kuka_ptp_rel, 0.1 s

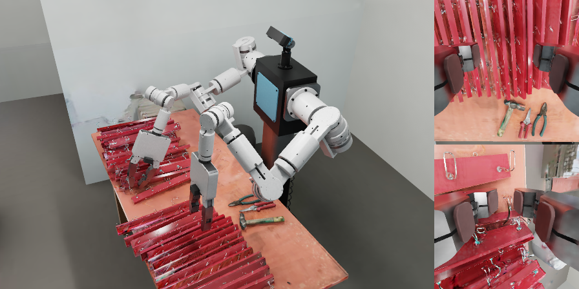R joints 165 -105 43 39 -150 78 -50, 745 -41 53, 48 14 -87, 88 -5 48, 36. L joints -148 -73 129 -101 -52 128 -60, 551 390 164, 10 3 -99, 8 -100 -2, 101. Camera 871 1474 1298, -28 -78 -56, -94 34 0

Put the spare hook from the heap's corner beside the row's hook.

R: PTP_REL {A1 -0.03, A2 -0.03, A3 -0.63, A4 -0.28, A5 0.42, A6 -0.39, A7 0.29}
R: GRIP(34.6)
